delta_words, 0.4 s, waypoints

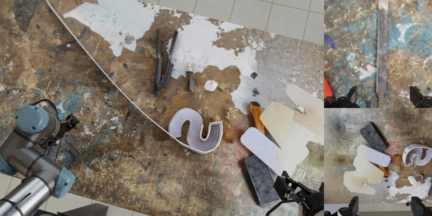R 329 745 6, 14 87 47, -96 0 28, 87. L -354 1126 169, 0 100 0, 75 0 66, 88. Camera 1174, 0 97 23, 100 0 0

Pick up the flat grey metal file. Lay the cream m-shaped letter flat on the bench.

R right 102 down 66 away 98 tipnear 12 ccw 19 tipright 11 L left 1 down 6 near 3 tipnear 1 cw 2
